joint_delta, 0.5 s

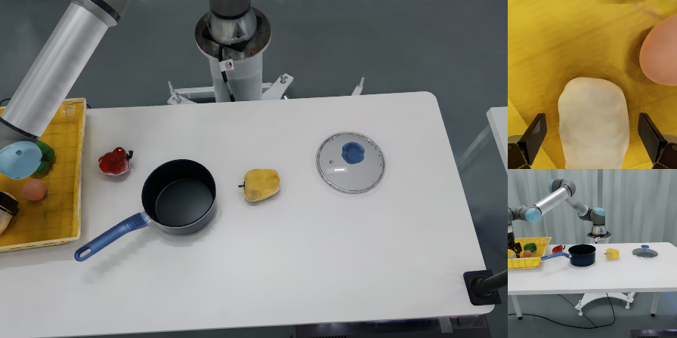R joints 84 -142 -57 -71 90 162, 789 -210 34, 0 1 -100, -22 97 1, 88. Camera 829 523 992, -39 -22 -90, -46 89 -2

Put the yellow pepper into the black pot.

R516563491445495472499
